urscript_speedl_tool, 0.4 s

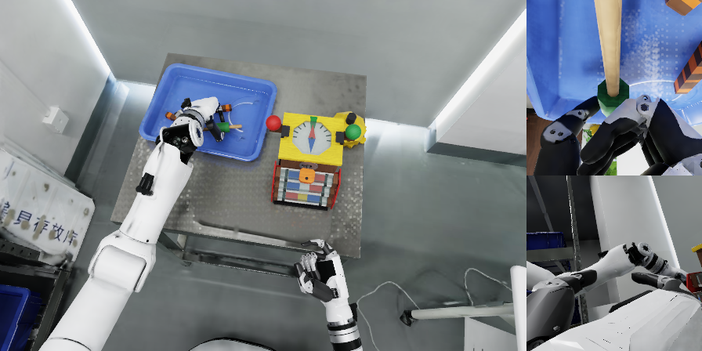R 73 680 129, -70 -59 40, 36 18 91, 37, tips -5 106 214, -5 161 205, -15 117 145, -33 120 143, -51 125 142. L -108 763 477, 70 71 7, -9 -1 100, 25, tips 86 102 176, 87 158 181, 74 120 126, 90 120 117, 107 125 111. Camera 799, 0 91 41, 100 0 0

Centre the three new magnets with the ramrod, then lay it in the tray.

speedl(in_tool([0.000, 0.000, 0.000, 0.00, 0.00, 0.00]), a=5) # right
rq_move(152) # right
set_thumb([0.000, 0.000, 0.000]) # right
set_index([0.000, 0.000, 0.000]) # right
set_middle([0.000, 0.000, 0.000]) # right
set_ring([0.000, 0.000, 0.000]) # right
set_little([0.000, 0.000, 0.000]) # right
speedl(in_tool([0.025, 0.000, 0.023, 0.01, 0.00, -0.01]), a=5) # left
rq_move(156) # left
set_thumb([0.000, -0.007, 0.001]) # left
set_index([0.001, 0.007, 0.002]) # left
set_middle([0.000, 0.000, 0.000]) # left
set_ring([0.000, 0.000, 0.000]) # left
set_little([0.000, 0.000, 0.000]) # left
